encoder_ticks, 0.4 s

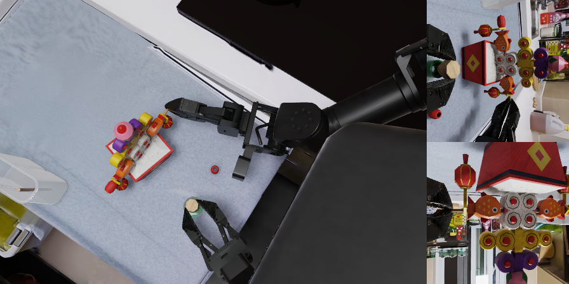R joints 4 -39 55 -94 53 28 -38, 406 -145 123, 95 33 -3, 3 1 100, 3. L joints 29 30 -49 -106 3 -11 36, 237 14 101, 88 -32 -34, -34 -94 0, 26. Camera 176 27 926, 12 -19 -97, -84 -55 0
2096,1605,2672,979,2647,2369,1620,3,2375,2393,1488,838,2083,1926,2453,26

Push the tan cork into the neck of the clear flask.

2096,1605,2672,979,2647,2369,1620,0,2372,2389,1489,849,2087,1923,2449,0
